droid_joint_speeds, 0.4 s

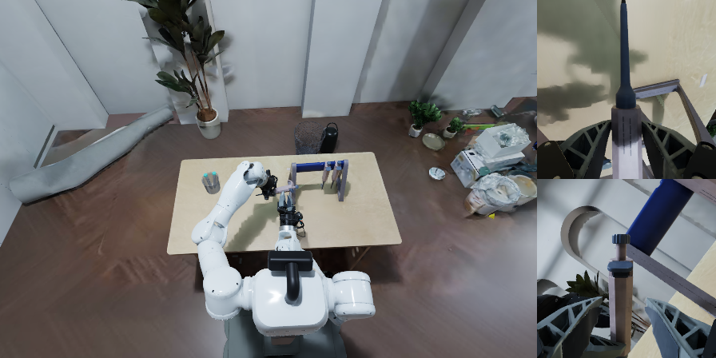R joints -89 -84 51 -92 54 -37 -15, 504 -9 193, 99 1 16, 14 -54 -83, 43. L joints 31 -67 -42 -71 -163 -28 81, 541 38 175, 16 -42 -89, 98 -3 19, 28. Camera -183 43 1381, 55 2 -83, 2 -100 -1

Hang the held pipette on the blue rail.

[0.12, -0.02, 0.04, 0.10, 0.09, 0.05, 0.07, 0.43, 0.00, 0.00, 0.00, 0.00, 0.00, 0.00, 0.00, 1.00]
